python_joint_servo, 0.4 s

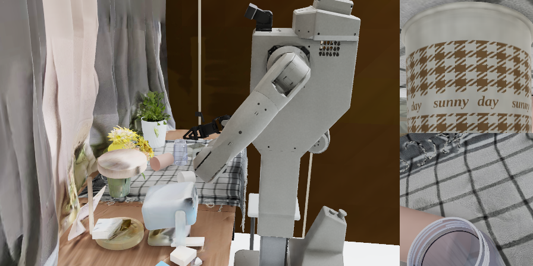R joints 30 8 -9 125 -14 -29 2, 442 -258 143, 92 -3 -39, -16 -94 -31, 89. L joints 42 30 -99 -113 -110 -20 50, 344 -148 63, 51 -50 -70, 71 70 1, 89. Camera 115 1728 897, 13 -93 -34, -99 -13 0
right.servo_j([0.518, 0.144, -0.153, 2.185, -0.252, -0.513, 0.027])
right.gripper.move(0.089)
left.servo_j([0.738, 0.515, -1.728, -1.975, -1.914, -0.349, 0.880])
left.gripper.move(0.089)

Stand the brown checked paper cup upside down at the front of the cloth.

right.servo_j([0.516, 0.147, -0.146, 2.184, -0.248, -0.513, 0.023])
left.servo_j([0.698, 0.549, -1.626, -2.098, -1.893, -0.454, 0.946])
left.gripper.move(0.090)
